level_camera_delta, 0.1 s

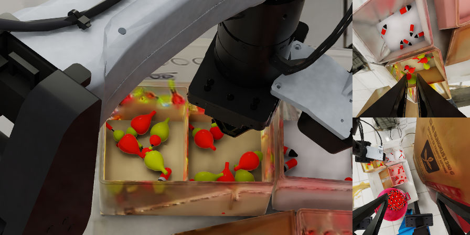R 253 397 213, 15 89 43, 95 -1 -31, 98. L 89 626 457, 0 100 9, -40 8 -91, 19. Camera 703, 5 81 58, 100 -6 0

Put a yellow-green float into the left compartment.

R500500500 L498486503503499499496
